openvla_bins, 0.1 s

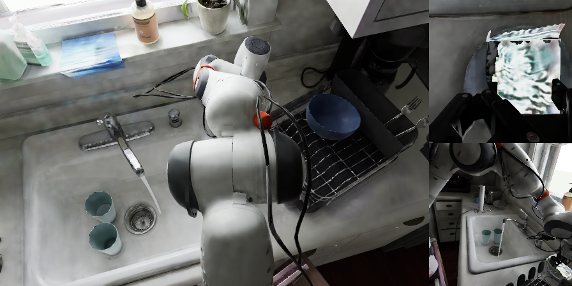R 57 -120 1161, -15 38 91, -21 -92 35, 60. Camera 993, 0 -49 -87

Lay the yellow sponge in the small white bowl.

128 128 128 128 128 128 56
